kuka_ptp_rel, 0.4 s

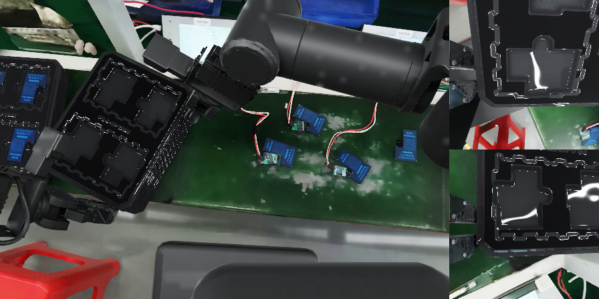R joints -81 -4 93 -78 -96 64 -16, 410 138 104, 8 29 -95, 93 -38 -3, 16. L joints -93 105 -119 -133 92 56 -4, 179 287 102, 2 -47 -88, -34 -83 44, 16. Camera 148 54 844, 23 2 -97, 8 -100 0

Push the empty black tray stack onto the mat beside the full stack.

R: PTP_REL {A1 -0.63, A2 0.41, A3 0.91, A4 0.29, A5 4.68, A6 -1.40, A7 5.31}
R: GRIP(16.1)
L: PTP_REL {A1 -0.13, A2 0.72, A3 -0.31, A4 -0.75, A5 3.32, A6 -0.86, A7 4.46}
L: GRIP(16.4)
